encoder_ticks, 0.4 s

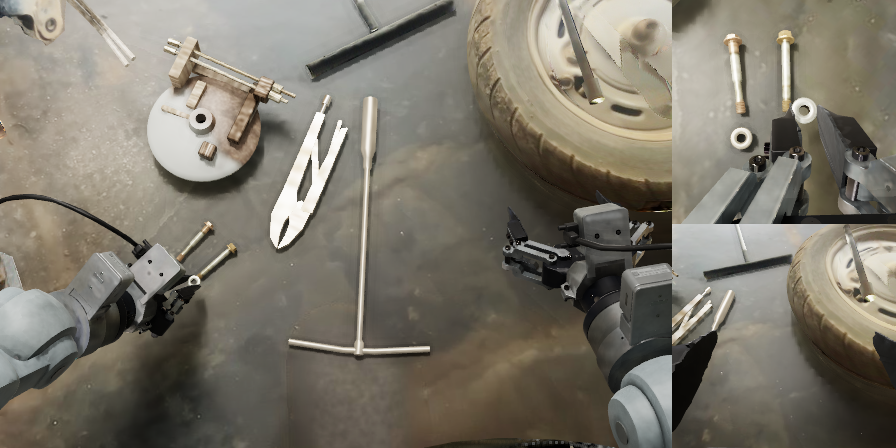R joints -87 70 23 115 19 -28 6, 423 -208 272, 80 13 -58, 14 -99 -3, 92. L joints 22 -44 68 -67 -54 -1 6, 404 202 40, 36 -43 -83, -77 -64 1, 14. Camera 125 31 1234, 28 -1 -96, -4 -100 0
1062,2840,2313,3352,2262,1733,2113,92,2296,1550,2821,1281,1433,2038,2119,14

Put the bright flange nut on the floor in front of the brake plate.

1062,2840,2313,3352,2262,1733,2113,92,2306,1540,2823,1327,1434,2010,2139,0
